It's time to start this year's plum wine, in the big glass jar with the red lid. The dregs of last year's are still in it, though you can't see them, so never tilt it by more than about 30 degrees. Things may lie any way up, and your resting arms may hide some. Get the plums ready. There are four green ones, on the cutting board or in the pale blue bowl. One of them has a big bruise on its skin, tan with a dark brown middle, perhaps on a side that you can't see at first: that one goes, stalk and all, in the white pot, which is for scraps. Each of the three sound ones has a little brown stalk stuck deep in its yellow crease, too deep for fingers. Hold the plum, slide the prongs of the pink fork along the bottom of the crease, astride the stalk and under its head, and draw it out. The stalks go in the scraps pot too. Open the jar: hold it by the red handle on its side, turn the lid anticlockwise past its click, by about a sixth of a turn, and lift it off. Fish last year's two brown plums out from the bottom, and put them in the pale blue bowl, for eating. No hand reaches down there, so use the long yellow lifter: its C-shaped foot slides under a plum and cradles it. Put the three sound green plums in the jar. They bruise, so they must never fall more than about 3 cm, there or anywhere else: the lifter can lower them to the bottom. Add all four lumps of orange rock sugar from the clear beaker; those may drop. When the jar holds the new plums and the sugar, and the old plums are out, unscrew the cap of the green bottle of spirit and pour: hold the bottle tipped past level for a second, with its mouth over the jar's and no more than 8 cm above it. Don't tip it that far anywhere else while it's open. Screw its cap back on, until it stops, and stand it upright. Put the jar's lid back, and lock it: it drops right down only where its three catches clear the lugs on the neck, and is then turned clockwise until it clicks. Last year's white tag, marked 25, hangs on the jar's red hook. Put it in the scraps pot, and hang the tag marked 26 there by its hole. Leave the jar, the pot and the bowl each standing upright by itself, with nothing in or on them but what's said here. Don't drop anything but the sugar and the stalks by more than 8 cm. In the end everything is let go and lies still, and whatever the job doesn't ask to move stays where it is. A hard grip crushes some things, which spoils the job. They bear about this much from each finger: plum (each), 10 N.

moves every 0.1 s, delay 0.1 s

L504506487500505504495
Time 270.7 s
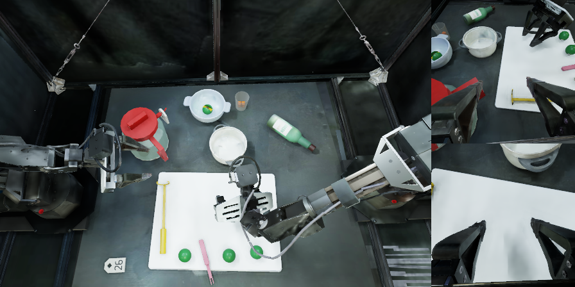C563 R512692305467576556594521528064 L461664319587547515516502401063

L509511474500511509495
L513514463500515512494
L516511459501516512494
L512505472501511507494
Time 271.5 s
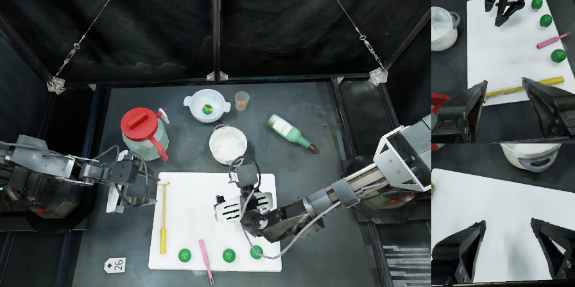C563 R512692305467576556594521528064 L466675301574567495491503400048

L515506468502512508500
L513505469501511507500
L513505467501511507500
L514507464502511508500
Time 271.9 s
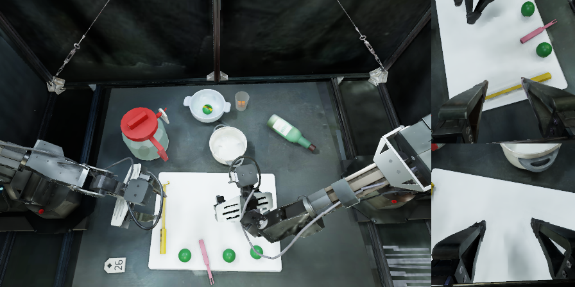C563 R512692305467576556594521528064 L470679292565575488478503402047

L514506465502511507500
L513506465502511506500
L513506467502510505500
L513504468501510505500
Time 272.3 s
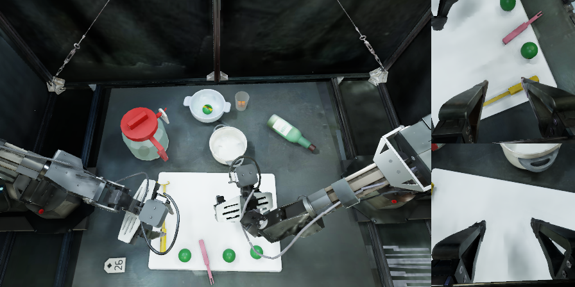C563 R512692305467576556594521528064 L473684281555582483467502406047

L511502472501509504500
L509498481500505501500
L508497483500504500500
L508497483500504500500
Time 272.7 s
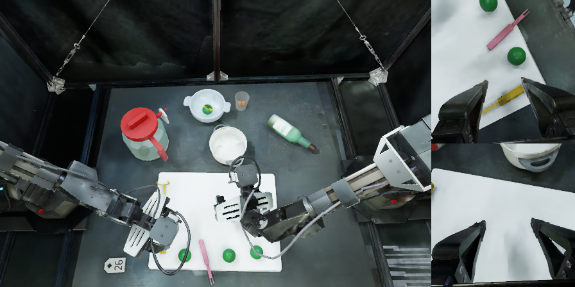C563 R512692305467576556594521528064 L476688274548586480460501408047

L508497484500504500500
L507497486500504500500
L507495487500504499500
L506494486500504499500
